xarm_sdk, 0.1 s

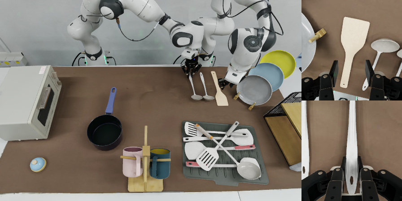R 250 255 18, 23 5 -97, 9 -100 -3, 20. L 433 412 126, -17 12 -98, 16 -98 -14, 48. Camera 1056 -53 883, -58 4 -82, 3 100 2
right.set_servo_cartesian([249.9, 255.3, 18.1, -178.5, -13.6, 4.5])
right.set_gripper_position(195)
left.set_servo_cartesian([433.3, 411.8, 126.0, -171.6, 8.8, 10.4])
left.set_gripper_position(466)

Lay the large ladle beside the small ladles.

right.set_servo_cartesian([250.0, 255.2, 18.0, -178.5, -13.6, 4.5])
right.set_gripper_position(3)
left.set_servo_cartesian([544.9, 393.8, 115.3, -176.7, 7.1, 19.1])
left.set_gripper_position(472)
